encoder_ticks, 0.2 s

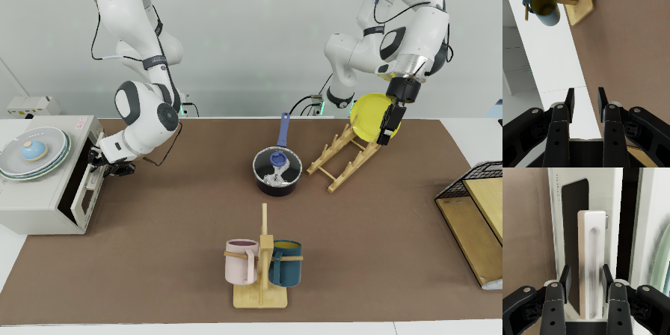R joints 3 4 8 -122 -52 107 37, 530 -487 167, 3 -76 -65, -1 -65 76, 36. L joints -39 -35 28 -148 -1 163 112, 540 337 312, 67 -31 -67, -61 28 -74, 30. Camera 1043 -39 889, -58 2 -81, 2 100 1
2082,2093,2136,654,1462,3263,2464,36,1606,1651,2363,365,2032,3907,3319,30

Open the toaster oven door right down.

2109,2139,2155,691,1464,3200,2498,36,1606,1651,2363,365,2032,3907,3319,30
